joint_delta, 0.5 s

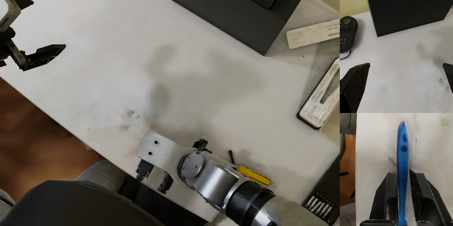R joints -54 -19 94 15 37 34 10, 164 24 17, -1 39 -92, 100 5 1, 11. L joints 5 28 43 -28 4 51 -73, 233 275 219, 74 -33 -58, -39 -92 3, 82. Camera 111 -10 845, 16 9 -98, 50 -86 0

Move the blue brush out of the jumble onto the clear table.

R505501502498500500500489
